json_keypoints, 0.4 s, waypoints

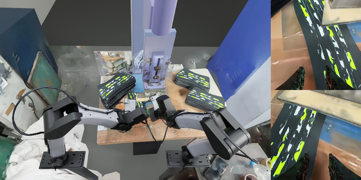R 258 -137 19, 54 43 -72, 50 -86 -14, 29. L 240 -34 31, 68 -13 -72, -8 -99 11, 30. Camera -176 -43 853, 57 -1 -82, -1 -100 0
{"right": {"points": [193.7, -188.3, 105.9, 246.2, -115.7, 22.4, 270.3, -157.5, 15.5]}, "left": {"points": [158.0, -17.6, 117.1, 237.9, -58.4, 33.6, 241.9, -8.6, 28.2]}}

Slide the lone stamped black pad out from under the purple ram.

{"right": {"points": [199.5, -184.7, 110.2, 256.8, -110.8, 31.0, 280.9, -153.7, 24.0]}, "left": {"points": [159.3, -19.6, 123.2, 242.0, -61.1, 42.8, 245.7, -11.6, 36.6]}}
